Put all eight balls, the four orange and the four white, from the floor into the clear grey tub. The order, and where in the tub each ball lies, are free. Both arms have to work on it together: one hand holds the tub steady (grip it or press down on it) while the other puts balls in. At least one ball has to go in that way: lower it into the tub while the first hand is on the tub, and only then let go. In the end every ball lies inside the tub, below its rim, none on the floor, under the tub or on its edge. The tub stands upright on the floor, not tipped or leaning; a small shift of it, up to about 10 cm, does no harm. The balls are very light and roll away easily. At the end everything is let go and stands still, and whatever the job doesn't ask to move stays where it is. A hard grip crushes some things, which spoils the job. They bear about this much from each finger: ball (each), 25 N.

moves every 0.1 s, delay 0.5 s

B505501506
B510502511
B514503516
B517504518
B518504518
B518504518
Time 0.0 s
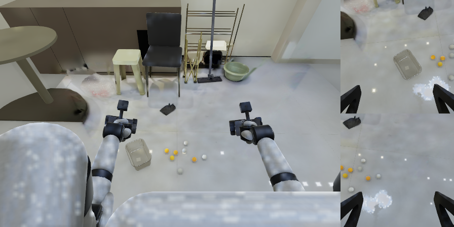C546 R592653380514566574598480499089e578600263 L447652383487566574598521499089e458599266

B519504518
B519504518
B519505518
B519505518
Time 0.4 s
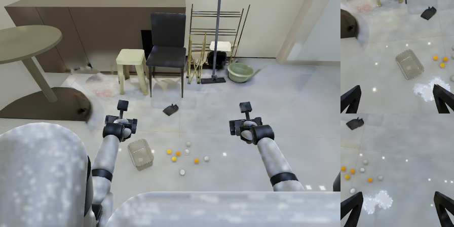C546 R582657383516566574598480497089e566603266 L437656389488566575598521497089e446603272

B518505518
B518504518
B518504518
B518504518
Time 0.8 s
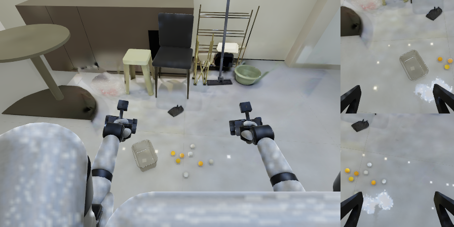C546 R585657385513566574598480501089e574603267 L441656385486566574598521501089e454602268

B519504518
B519505518
B519505518
B519505519
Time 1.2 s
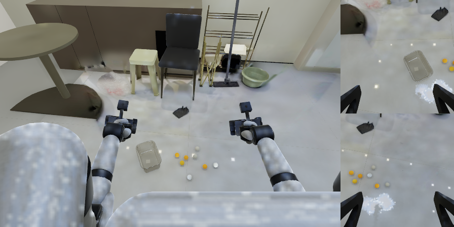C546 R585656386513566574598480501089e574603268 L441655386485566574598521501089e454602269

B518504519
B518504518
B518504518
B518504518
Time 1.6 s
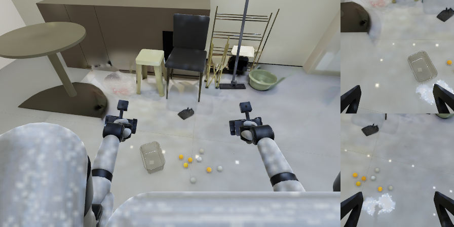C546 R584657383512566574598480501089e573604265 L440656383485566574598521501089e453603266

B519505518
B519505518
B519505518
B519504518
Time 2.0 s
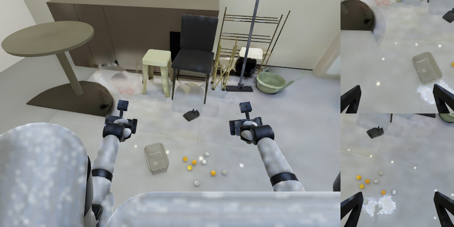C546 R590660383513566574598480501089e579606266 L446659384485566574598521501089e459606267

B518504518
B514503513
B509502507
hold
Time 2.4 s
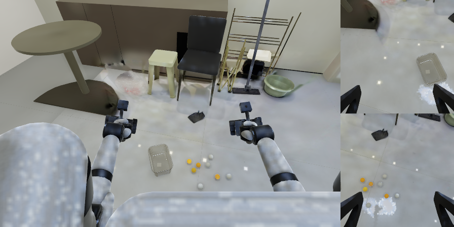C546 R587658384513566574598480500089e574605266 L442657386486566574598521500089e454604268

hold
hold
hold
R499516499498500501495 L505510497499503501495
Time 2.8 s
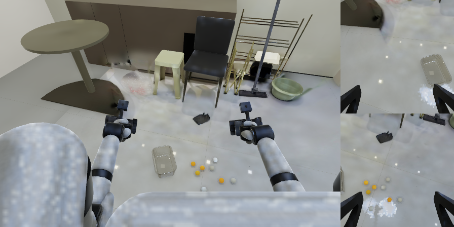C546 R587657385513566574598480501089e577604266 L443656385485566574598521501089e456603267

R497531499496499501495 L510519494498506501495
R497540496494499501492 L512524491498507501492
R494538497495498502492 L511526490498507502492
R493533502496498502492 L511527490497507502492
R494533502496499502492 L511526490497507501492
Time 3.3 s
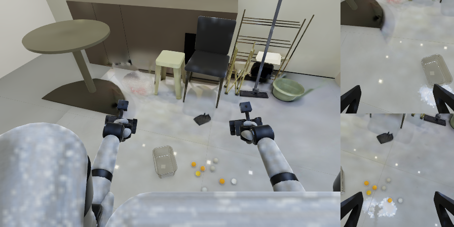C546 R588658384513566574598480500089e576604267 L444656385486565574598521500088e456603267

R495533501496499502492 L511524491498507501492
R495534501495499502492 L511525490498507502492
R496532501495499501492 L512526489497507502492
R493530504496498502494 L512525490498507502492
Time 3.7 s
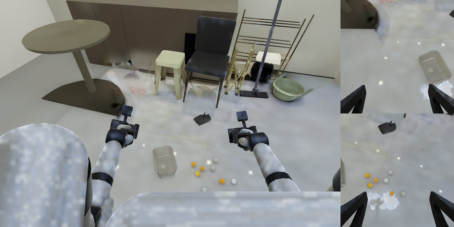C546 R588673381511571569598482503077e574602271 L448664382491566574597523492076e456603266

R481530508497497504500e493514520 L513525492498508501492e493531490
R478534508497497504500e501531507 L512525493498507501492e490539488
R487542500495498503500e499536504 L512532489497507502492e488540489
R496536499496499501500e505524510 L508524491498505501494e488533491
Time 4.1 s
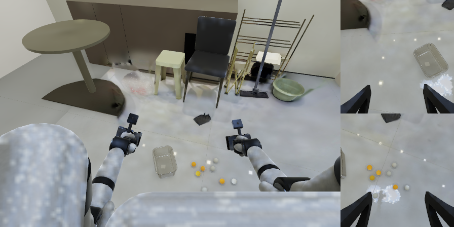C546 R588688380510576564598483504065e570598282 L453674379496569573595524482063e456604266

R496541495496499501500e506520514 L509527490498506501500e488533491
R500528501 L505519495499504501500
R504514509499500500500 L505517495498503500500
R499520504498499500500 L509522493498505501500
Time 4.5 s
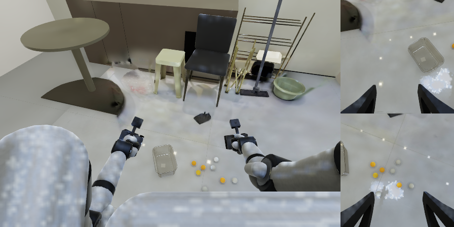C546 R584685380507578562599487506061e561589288 L458671375503570571592526471048e453600263

R498520502 L509519493498505500500
R496529495497499501500 L512526491498506501500
R497524497496499501500 L506518495499504501500
R497521496496499501500 L505515495499503500500
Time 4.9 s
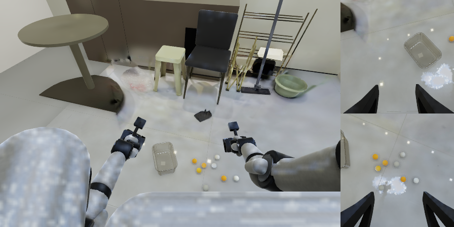C546 R584691380505582557599489508061e564590292 L462672375505572570590527466045e453603263

R496524496497499501500 L508520494498505501500
R497519500 L508518494498504501500
R496528495496498502500 L511525491497506501500
R497524497496499501500 L507516496499505501500
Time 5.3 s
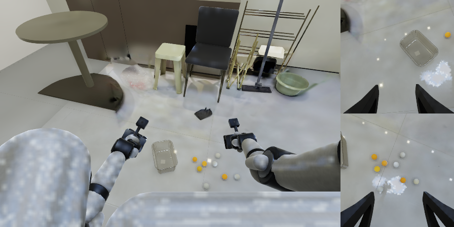C545 R577690381505583555599489508061e557588293 L458670373508573568587527460045e443601261

R499518500 L504515495499503501500
R498522499498499501500 L507519494499505501500
R498518501497499501500 L507517494498504501500
R497527497497499501500 L510525491497506502500
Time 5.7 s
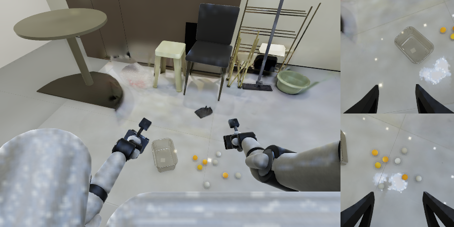C546 R579691379504584554599490509061e559590292 L463671369511574566585527455045e444603259

R498520502498499500500 L507517496499504501500
R497516501 L505514496499503500500
R495521499498498501500 L508519494499505501500
R495518501497498501500 L506517494499505501500
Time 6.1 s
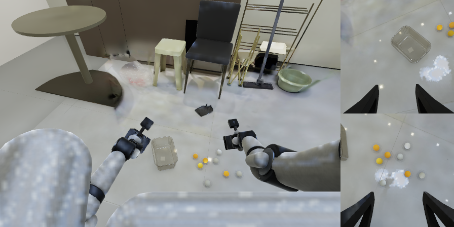C546 R582689381502587550599492509061e563587296 L469667372514575565582527450045e445599262

R495526498497498501500 L511524492498507501500
R496520503498499501500 L507517495499504501500
R496514502 L504514496
R495520499498499501500 L508519495499505501500
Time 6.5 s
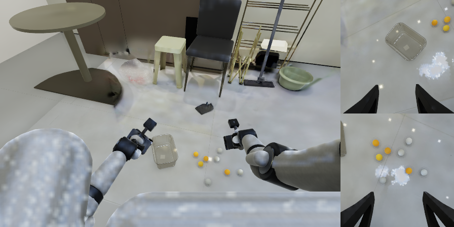C546 R581692378502588548599492510061e561590294 L470669366516576563580528446045e442602258

R495518500497499501500 L506516495498505501500
R495526498497499502500 L510523493498507501500
R497520501497499501500 L506516497499504501500
R498514501 L504512497
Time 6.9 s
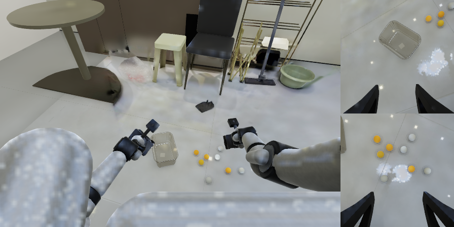C546 R582691376501589545599493511061e562589293 L475666363519577560575528440045e440600257

R496519499499498501500 L509518495499505501500
R496518500498498501500 L507516495499505501500
R495527496497498501500 L511523492498506501500
R496522498496499501500 L506516496499504501500
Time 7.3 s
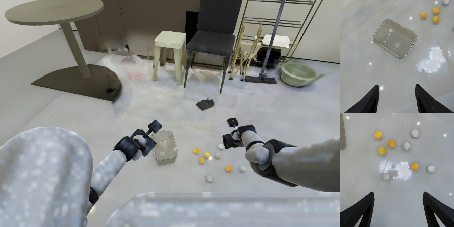C546 R576693379499591542599495513061e559589297 L473668363521579558572527436045e436601259

R497516498497499501500 L504512497499503501500
R497521498 L507518495499505502500
R497518499498499500500 L507516495499505501500
R495525499497499501500 L510524493498506501500
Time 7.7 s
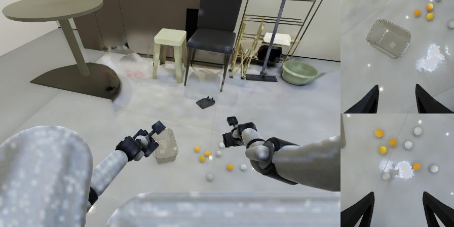C546 R579688378498591541599496512061e560584296 L479662361525580555567527430045e435595261

R495521499496499501500 L505518495498504501500
R497515501 L504512497
R497519500499499501500 L507518496499505501500
R496515502498499501500 L507515496499505501500
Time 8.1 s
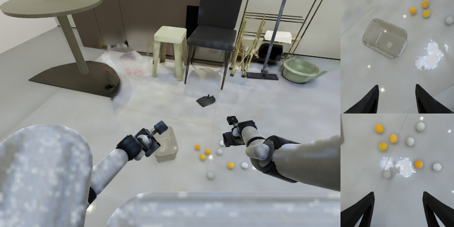C545 R578686379498592539599497513061e560583298 L481660361526581553563527427045e434593262

R496524497497498501500 L510523492498506501500
R497519500497498501500 L505517496499504502500
R497515500 L504512497
R497521497 L506517496499505501500
